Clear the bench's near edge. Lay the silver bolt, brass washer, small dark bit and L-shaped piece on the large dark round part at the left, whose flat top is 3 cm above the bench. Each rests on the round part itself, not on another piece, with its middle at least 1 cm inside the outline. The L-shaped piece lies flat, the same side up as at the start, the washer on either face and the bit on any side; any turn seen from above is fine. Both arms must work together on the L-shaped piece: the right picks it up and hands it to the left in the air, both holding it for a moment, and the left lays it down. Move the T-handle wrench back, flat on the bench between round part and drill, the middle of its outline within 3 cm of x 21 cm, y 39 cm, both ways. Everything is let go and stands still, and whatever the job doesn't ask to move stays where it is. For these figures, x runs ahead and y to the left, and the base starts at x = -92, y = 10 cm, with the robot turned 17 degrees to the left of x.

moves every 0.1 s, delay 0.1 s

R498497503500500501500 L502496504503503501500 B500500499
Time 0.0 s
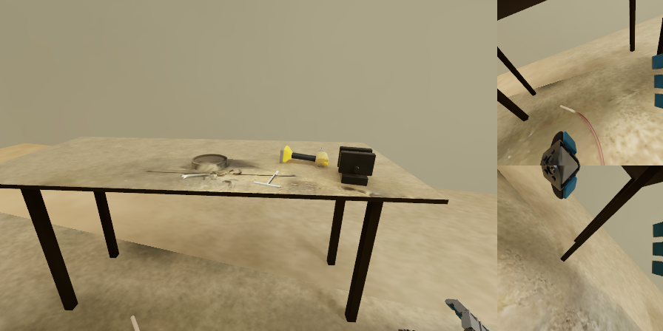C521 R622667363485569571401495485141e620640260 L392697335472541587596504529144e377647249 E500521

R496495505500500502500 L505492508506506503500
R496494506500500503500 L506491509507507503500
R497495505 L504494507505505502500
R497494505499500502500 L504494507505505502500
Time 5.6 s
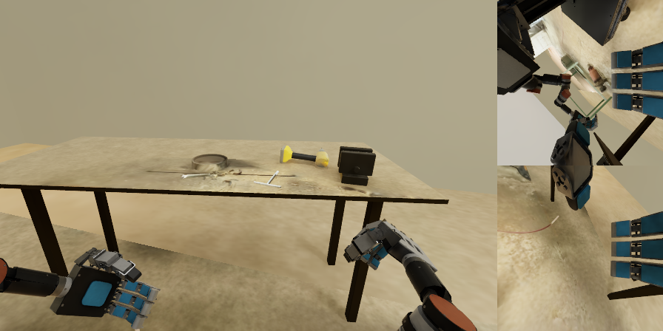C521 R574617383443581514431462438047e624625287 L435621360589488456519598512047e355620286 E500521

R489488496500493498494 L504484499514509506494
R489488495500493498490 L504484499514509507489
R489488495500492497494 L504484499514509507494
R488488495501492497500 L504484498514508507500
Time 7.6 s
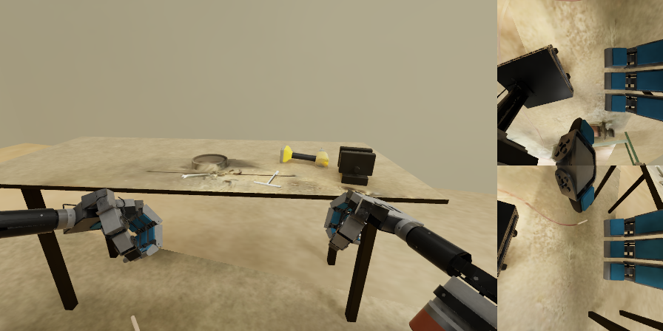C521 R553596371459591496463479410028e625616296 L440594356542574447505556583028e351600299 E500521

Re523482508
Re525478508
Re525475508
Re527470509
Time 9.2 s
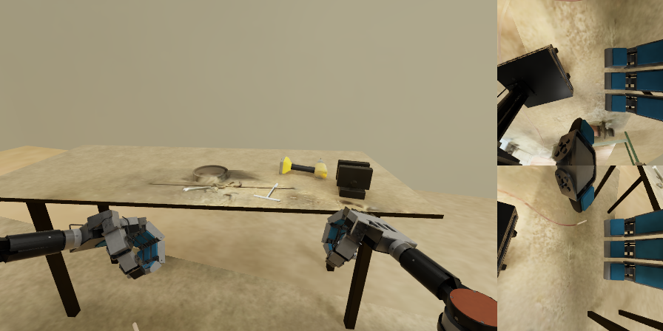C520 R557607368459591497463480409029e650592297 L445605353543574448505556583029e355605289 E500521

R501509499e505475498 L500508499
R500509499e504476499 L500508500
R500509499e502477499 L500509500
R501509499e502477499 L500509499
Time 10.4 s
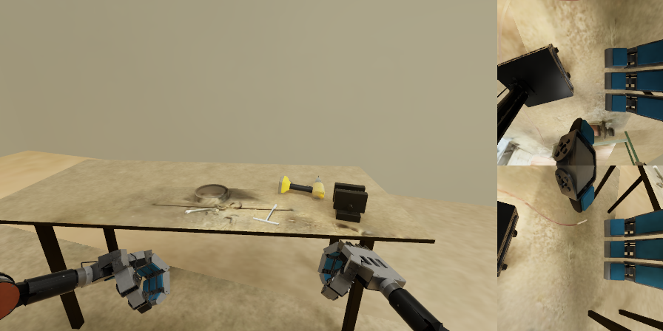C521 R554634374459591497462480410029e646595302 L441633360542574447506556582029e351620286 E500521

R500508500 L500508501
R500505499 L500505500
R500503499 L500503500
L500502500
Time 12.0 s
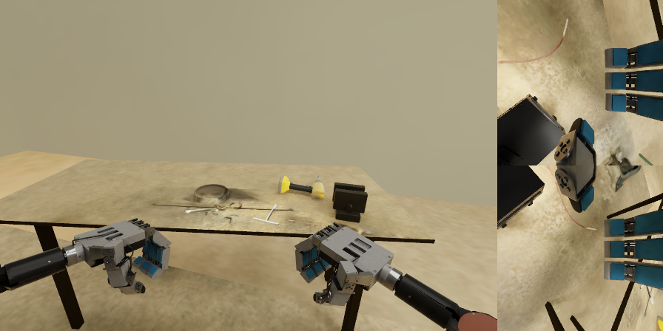C520 R539613356484598509511511401029e653591297 L440613360509599491516508598030e338593289 E500521

R498496499 L499496501e496486501
hold
hold
B505502499
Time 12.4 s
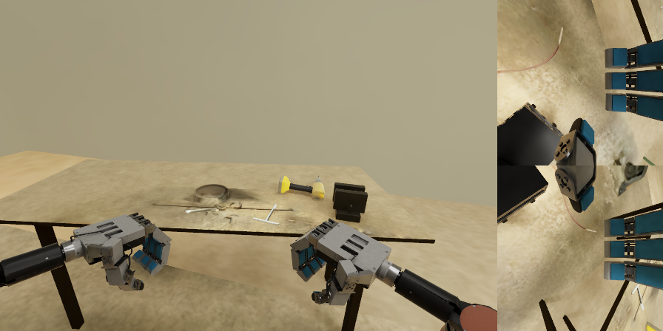C520 R538611354485598510515512402029e653591297 L439611360506600495518504598030e336587290 E500521

B509505499
B514507498
B517509498
B519510498
B519510498
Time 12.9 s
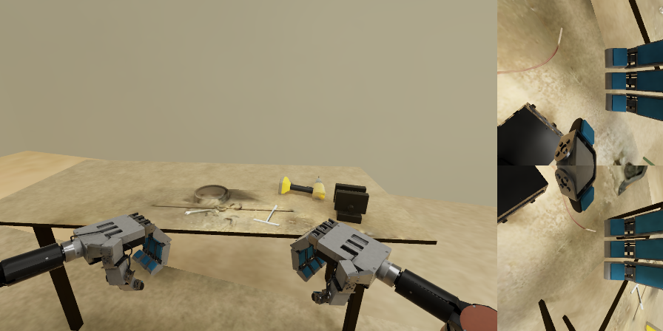C520 R539610359484598510516512402029e654590302 L440610364506600495517504598030e337586292 E500521

B519511498
B519511497
B519511497
B519511497
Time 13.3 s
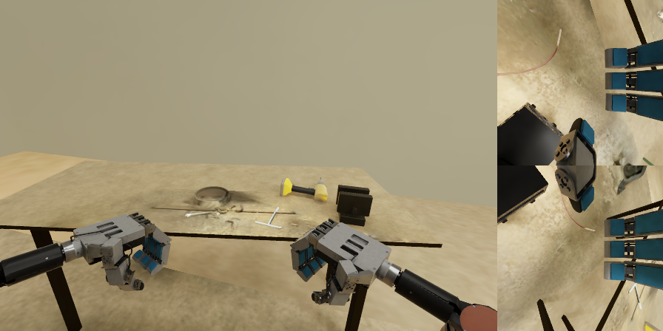C520 R538609353485598510515512402029e652589296 L439609359506600495518504598030e336585288 E500521

B519511497
B519511497
B519511497
B519510498
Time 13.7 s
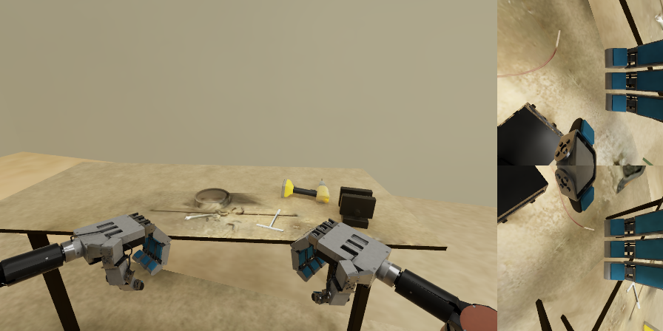C520 R538610353485598510516512402029e653590295 L439610358506600495518504598030e336586287 E500521

B519510498
B519510497
B519511497
B519511497
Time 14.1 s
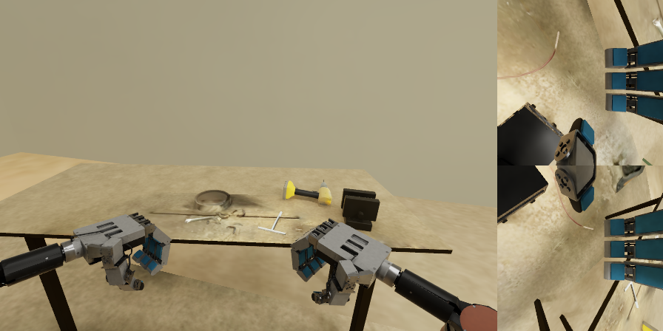C520 R537613355485598510516512402029e652593297 L438613360506600495518504598030e335589290 E500521

B519511497
B519511498
B519511498
B519511497
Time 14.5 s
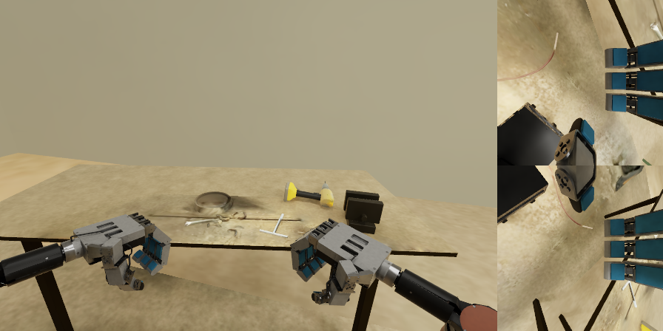C520 R534610359485598510515512402029e649589301 L435610365506600495519504598030e332585295 E500521

B519511497
B519511497
B519511497
B519510497
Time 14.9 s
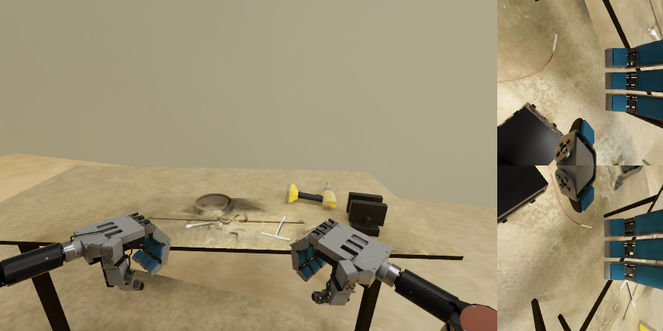C521 R536611354484598510516512402029e651591297 L437611358506600495518504598030e334587287 E500521

B519510498
B519510498
B519511497
B519511497
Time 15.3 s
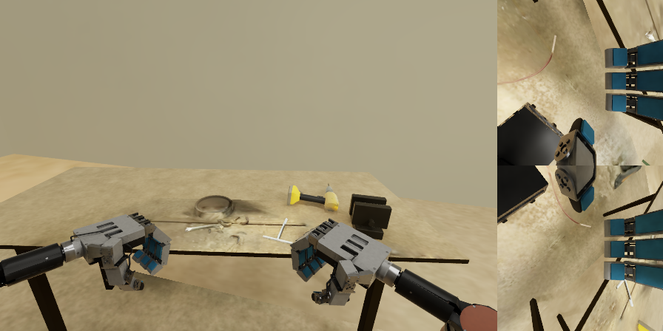C520 R538613354484598510516512402029e653593296 L439613359506600495518504598030e336589288 E500521

B519511497
B519511497
B519511498
B519511498
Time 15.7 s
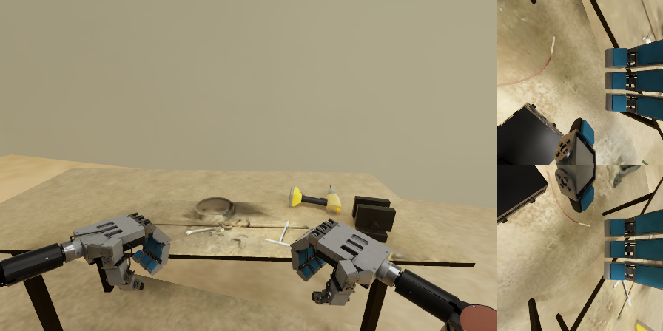C520 R536612355485598510514512402029e650592296 L437612361506600495519504598030e333588292 E500521

B519511498
B519511497
B519511497
B519511497
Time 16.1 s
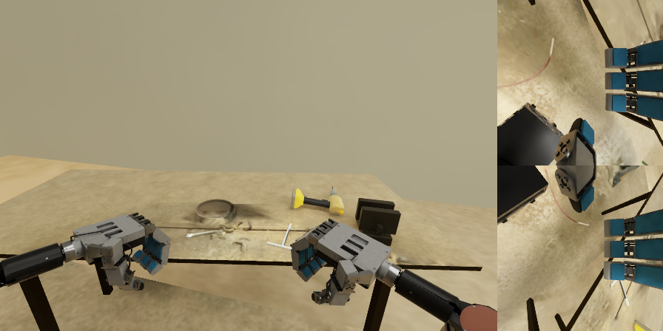C521 R538610355485598510515512402029e653589297 L439610360506600495518504598030e336585290 E500521

B519510497
B519510497
B519510497
B519511497
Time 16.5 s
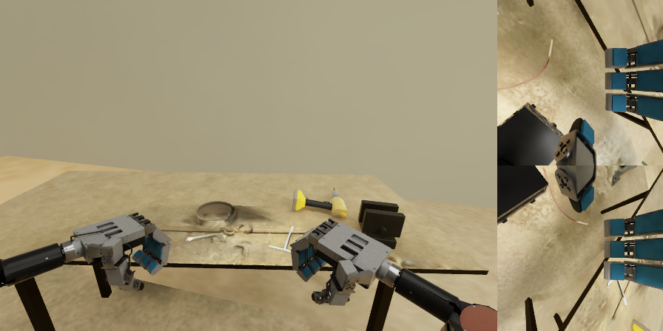C522 R537617355485598510515512402029e652596297 L439616361506600495519504598030e335592291 E500521

B519511497
B519511498
B519511498
B519511498
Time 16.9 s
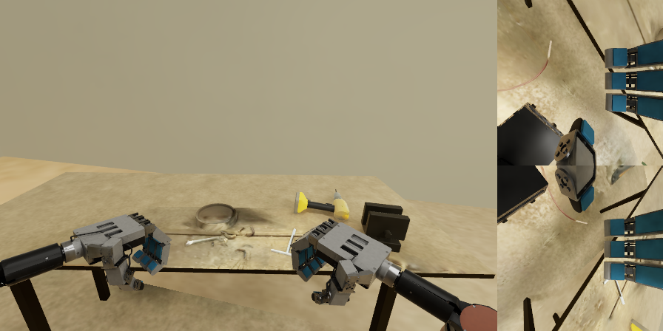C521 R537615353484598510518512403029e654595299 L439615355506600495515504599030e338591281 E500521

B519511498
B519511497
B519511497
B519511497
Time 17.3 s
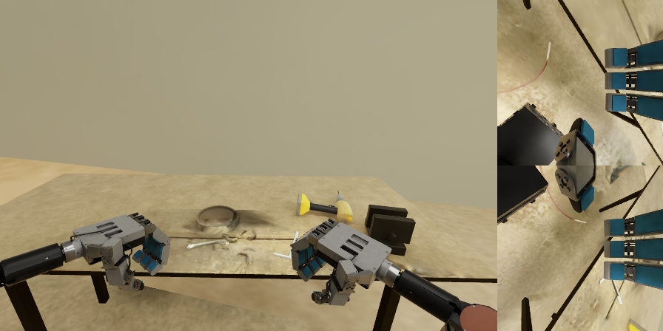C521 R538614357484598510516512402029e653594300 L439614361506600495518504598030e336590290 E500521

B519511497
B519511497
B519510497
B519510498
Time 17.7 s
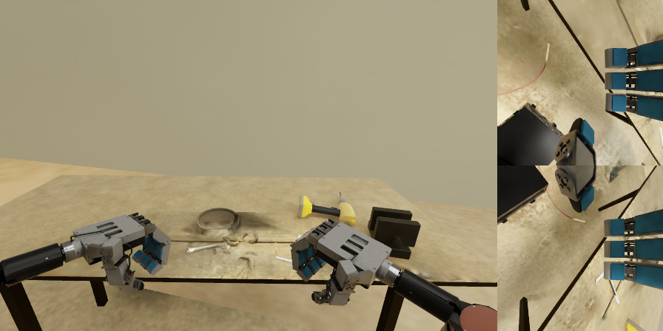C521 R537613355485598510515512402029e652593298 L439613361506600495518504598030e335589290 E500521

B519510498
B519511498
B519511497
B519511497
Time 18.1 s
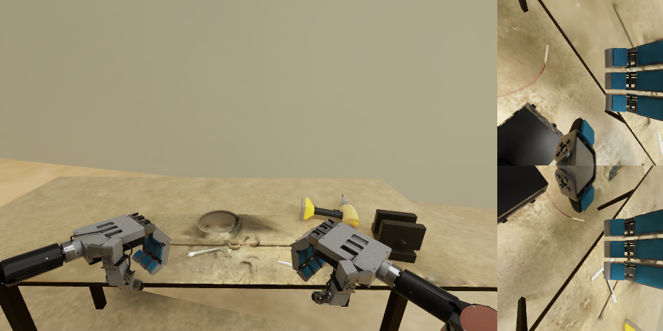C520 R536612353485598510514512402029e650592294 L437612360506600494520504598030e333588291 E500521

B519511497
B519511497
B519511497
B519511497
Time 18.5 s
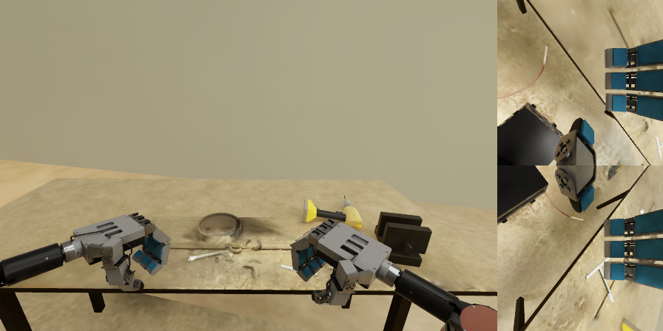C521 R536614353485598510514512402029e651594294 L438614359506600495519504598030e334590290 E500521

B519511498
B519511498
B519511498
B519511497
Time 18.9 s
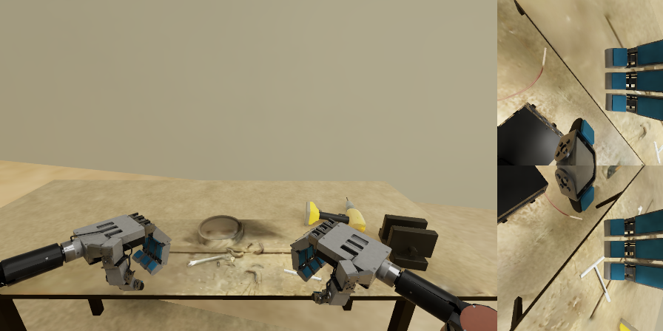C520 R540614356484598510516512402029e655594299 L442614361506600495518504598030e339590290 E500521

B519511497
B519511497
B519510497
B519510497
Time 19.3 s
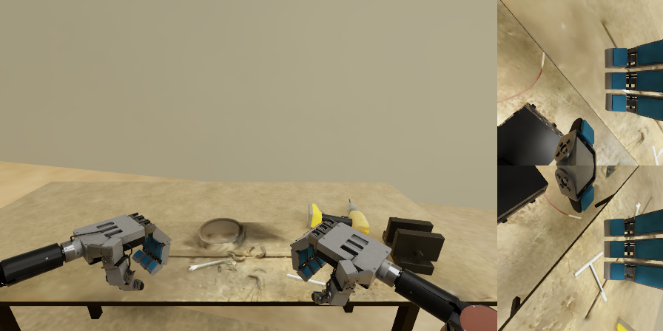C520 R537614355484598510516512402029e653594298 L439614360506600495518504598030e336590289 E500521

B519510498
B519511498
B519511497
B519511497
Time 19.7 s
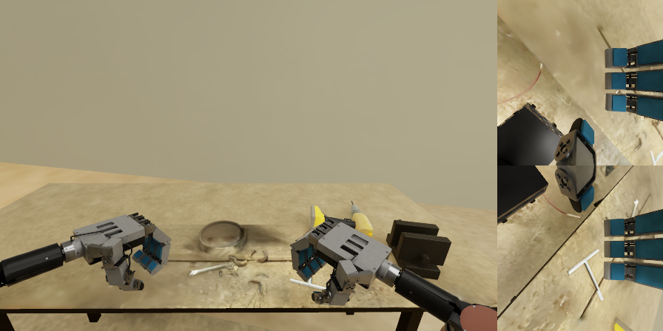C521 R538613354484598510516512402029e653593297 L439613358506600495518504598030e336589287 E500521

B519511497
B519511497
B519511498
B519511498
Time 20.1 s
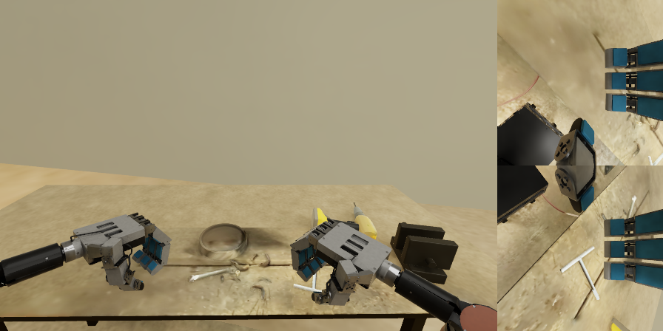C520 R537610357485598510516512402029e652590300 L439610362506600495518504598030e335586292 E500521

B519511498
B519511497
B518511497
B518511497
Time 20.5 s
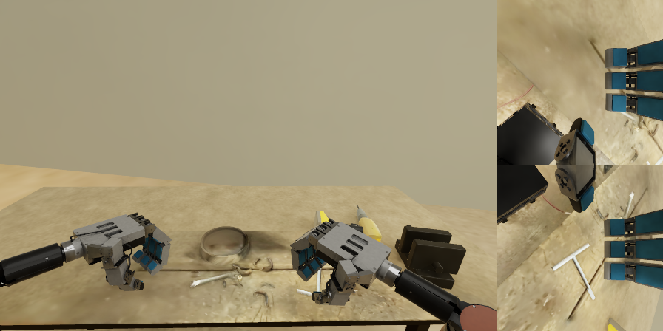C519 R539609354484598510516512402029e654589297 L440609359506600495518504598030e337585288 E500521

B518511497
B519511497
B519510498
B519510498
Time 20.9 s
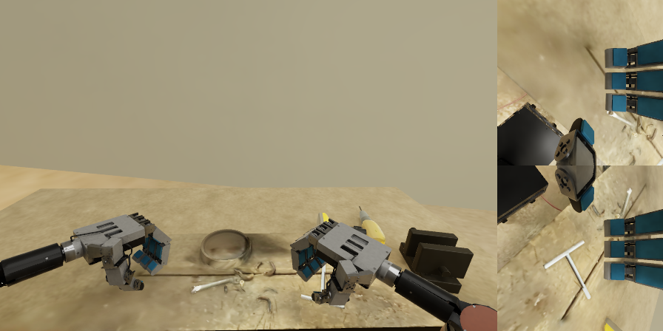C520 R537613356484598510516512402029e652593299 L438613361506600495518504598030e335589291 E500521

B519511497
B519511497
B519511497
B519511497
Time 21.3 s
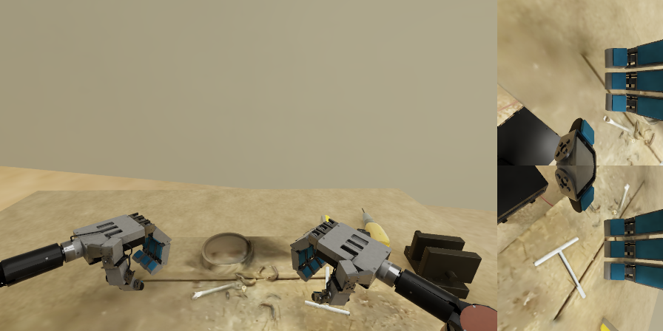C520 R534615355485598510515512402029e649595297 L435615361506600495519504598030e332590291 E500521

B519511497
B519511498
B519511498
B519511497
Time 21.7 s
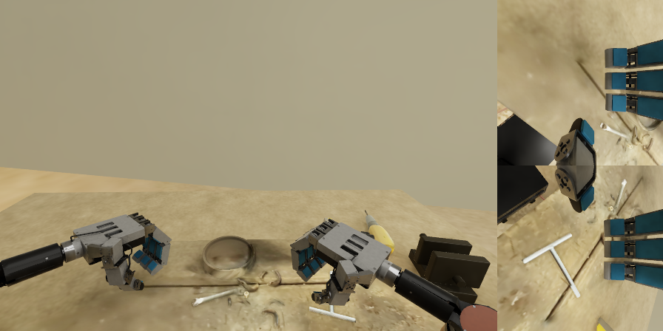C521 R537614353485598510516512402029e652594295 L438614358506600495518504598030e335590287 E500521

B519511497
B519511497
B519511497
B519511497
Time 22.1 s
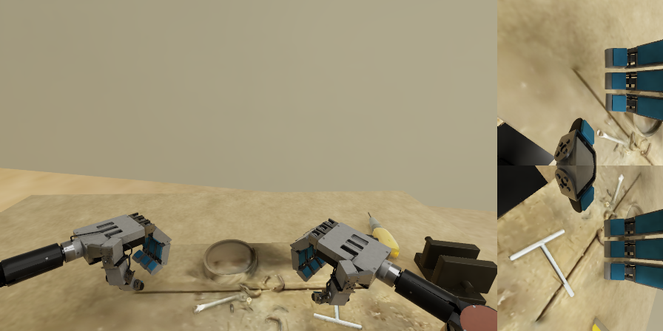C521 R536612355485598510515512402029e651592297 L437612361506600495519504598030e334588291 E500521

B519511498
B519510498
B519510497
B519510497
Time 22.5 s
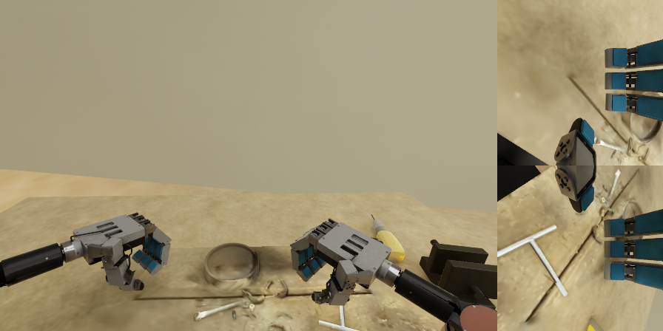C521 R542615353484598510516512402029e657595296 L443615357506600495518504598030e340591286 E500521

B519511497
B519511497
B519511497
B519511498
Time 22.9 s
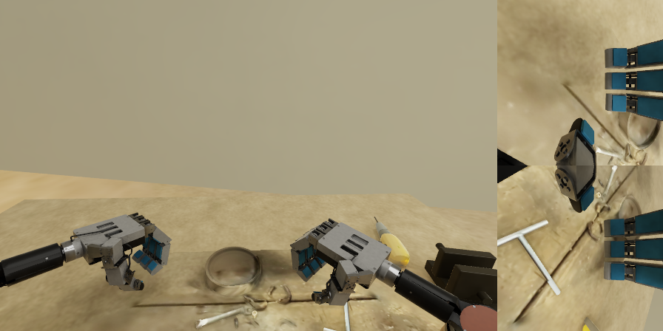C520 R536613355484598510516512402029e651592299 L438613360506600495518504598030e335588289 E500521

B519511498
B514509498
B509507499
B505504499
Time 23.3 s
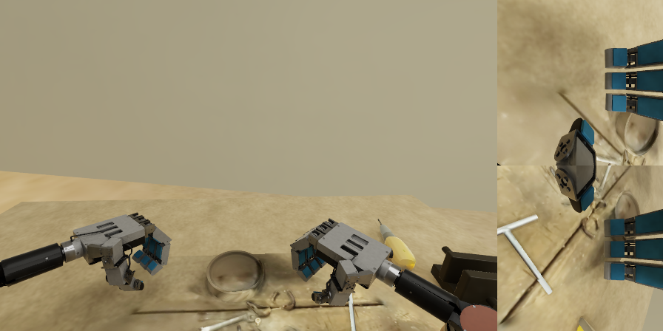C520 R534612355485598510515512402029e649592297 L436612361506600495518504598030e333588290 E500521

hold
hold
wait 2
L503501499e502501501
L510504495498501502500e507502506
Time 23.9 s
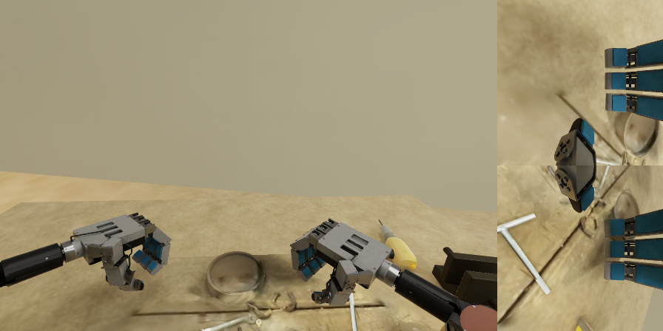C521 R537618352485598510515512402029e652598294 L439618358506600495518504598030e336594288 E500521

L518507490496502504500e514502513
L526507486494503505500e521501518
L530508482493503507500e527501522
L533507480493502508500e532499524
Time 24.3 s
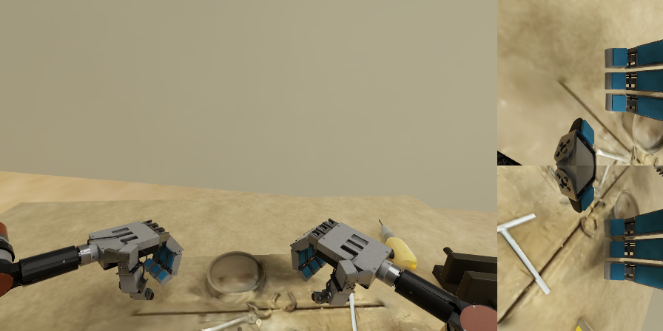C521 R537618352485598510515512402029e652598294 L447622353499599487520513597030e343595294 E500521

L534505479494501509500e537496525
L532502479495499509500e541494524
L530498479496497509500e543492522
L527495480498496509500e544489519
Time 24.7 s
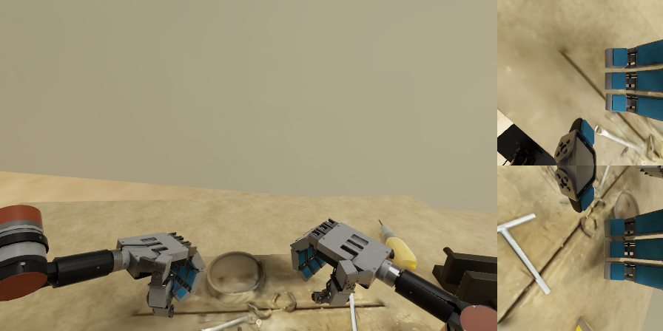C521 R537618352485598510515512402029e652598294 L460625344486596477516525595030e359593303 E500521

L524492482499495508500e543488516
L520490483500494506500e540487512
L517489485501494504500e535487508
L514490488501495503500e530489506
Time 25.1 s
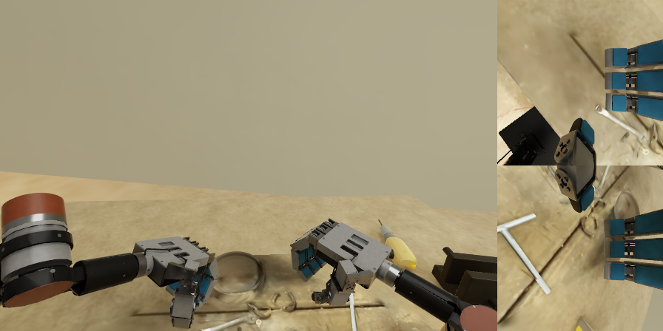C521 R537618352485598510515512402029e652598294 L469622336478594473505528596030e376589310 E500521

L510492491501496502500e523491503
L506495494e514494502
L503497498e506497501
L501499500
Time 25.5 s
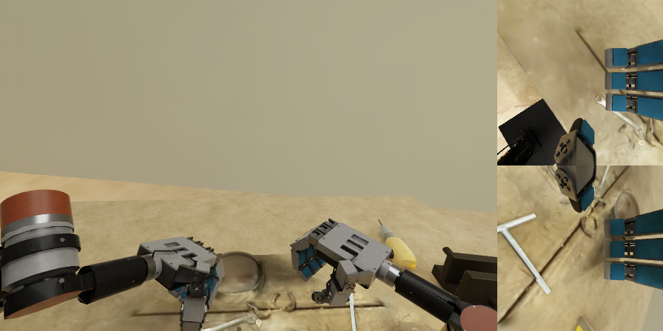C521 R537618352485598510515512402029e652598294 L473619333477593473499527596030e384586311 E500521

hold
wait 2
L500502501500499501500e503500500
L501508504501496501500e507504499
L504516508502492500500e511509498
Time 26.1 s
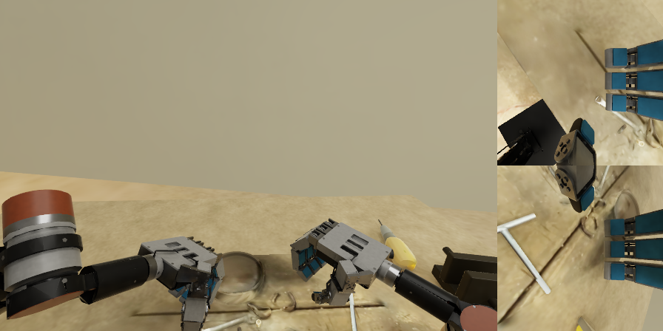C521 R537618352485598510515512402029e652598294 L473620334477593473497527596030e385586311 E500521

L505522511503490500500e515513497
L506524512504489500500e518516496
L508524512506488499500e520517494
L509521511508488498500e522518493
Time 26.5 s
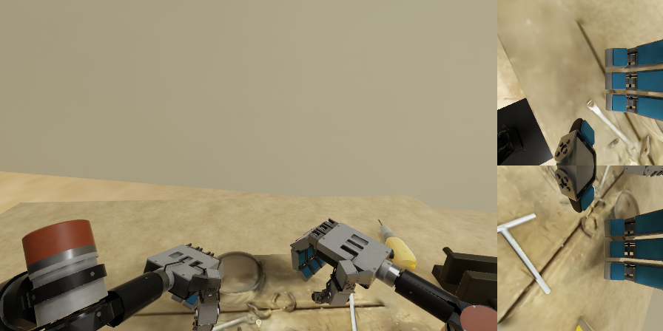C521 R537618352485598510515512402029e652598294 L475629339482595475482521596030e391592309 E500521

L510516510509488497500e522518492
L511511508510490495500e521517491
L512506505510492495500e518515491
L510502503509494495500e516511492
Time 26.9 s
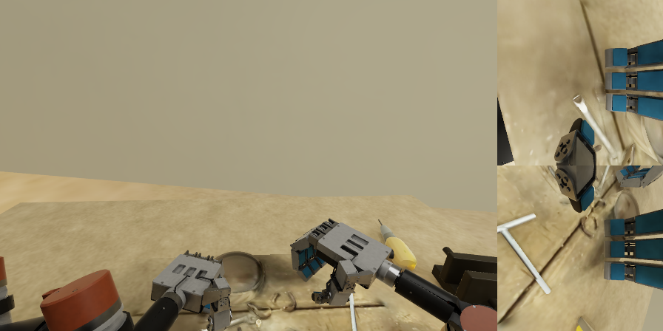C521 R537618352485598510515512402029e652598294 L479634344492599487466509594030e400599306 E500521

L509499501507496496500e511508494
L505499500504498498500e508505496
L502500500e503502498
hold
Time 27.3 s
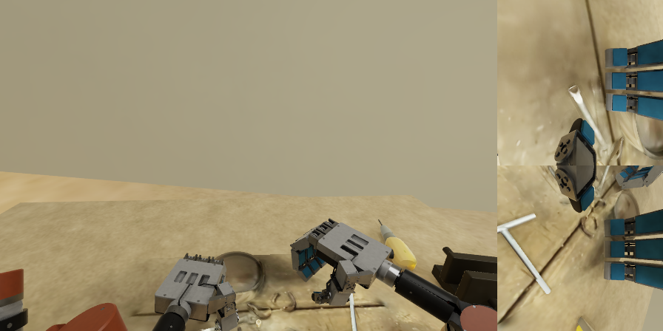C521 R537618352485598510515512402029e652598294 L482634345497600496462503592031e404602304 E500521

hold
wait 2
L500502500500499500493
L500505500500499500493
L500506499
